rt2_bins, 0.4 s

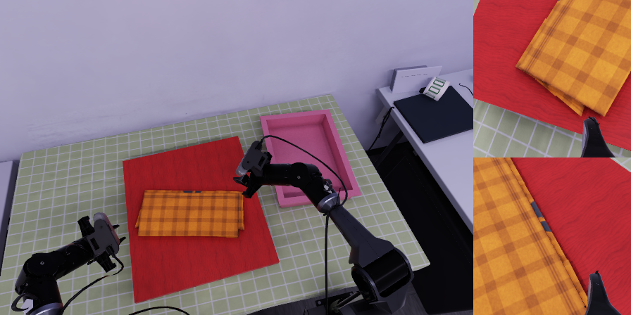R 410 -96 235, 51 56 -65, 76 -65 3, 34. L 320 265 223, 48 -47 -74, -87 -33 -36, 29. Camera 10 16 1015, 50 -13 -86, -24 -97 0

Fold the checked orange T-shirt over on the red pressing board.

0 127 115 133 130 130 107 167 128 128 128 128 128 128 179
